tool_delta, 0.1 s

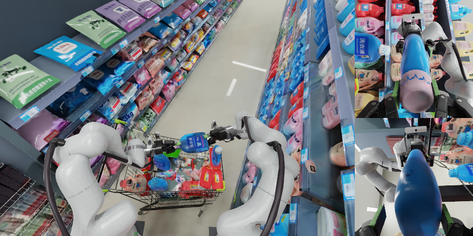R 188 1004 615, -94 0 -34, 1 100 -1, 88. L 32 1019 586, 98 -5 17, -5 -100 -1, 53. Camera 2151, 1 78 63, 100 -2 0

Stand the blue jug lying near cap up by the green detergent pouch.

R494489456500500500499 L499503498499500500460
